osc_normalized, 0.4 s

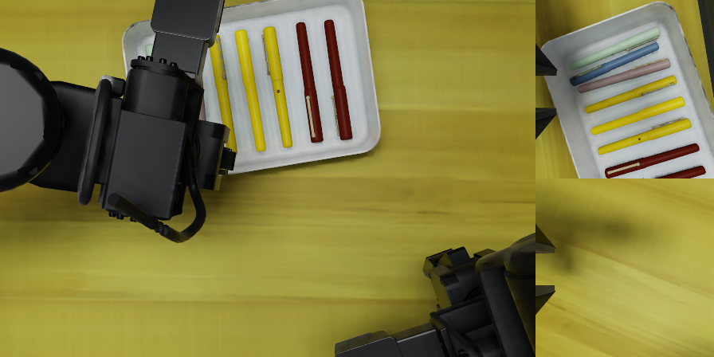R 204 -163 112, 0 0 -100, 94 35 0, 31. L 331 85 110, 0 -1 -100, -18 -98 1, 31. Camera 300 2 698, 2 2 -100, 0 -100 -2

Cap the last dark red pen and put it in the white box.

[0.000, 0.000, 0.000, 0.000, 0.000, 0.000, 0.40, -0.095, 0.349, 0.005, 0.002, -0.002, -0.179, 0.41]
